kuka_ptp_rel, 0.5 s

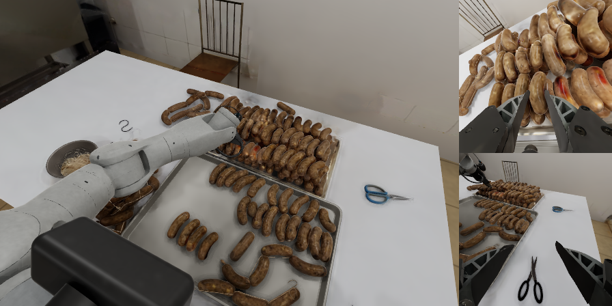R joints -124 -78 153 -122 1 28 81, 262 -405 184, 77 30 -57, 38 -92 2, 82. L joints 28 -72 -23 -48 -67 49 29, 688 201 94, 60 19 -78, -15 -93 -34, 33. Camera 76 -101 787, 58 28 -77, 44 -90 0

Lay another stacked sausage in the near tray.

L: PTP_REL {A1 -0.64, A2 -3.02, A3 3.01, A4 8.63, A5 2.59, A6 -4.49, A7 -6.02}
L: GRIP(32.6)
